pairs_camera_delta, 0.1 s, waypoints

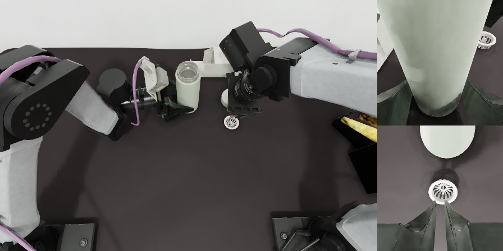R 121 -34 548, -5 7 100, 100 5 5, 9. L -4 -76 590, 98 -17 12, 21 90 -39, 60. Camera 549, 2 -39 -92

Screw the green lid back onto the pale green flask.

R: position x=+4 y=-42 z=+14 rotation rx=+1.1 ry=-0.8 rz=+0.2 grip=+1 | L: position x=+0 y=+0 z=+0 rotation rx=+0.2 ry=+0.5 rz=+0.0 grip=-41
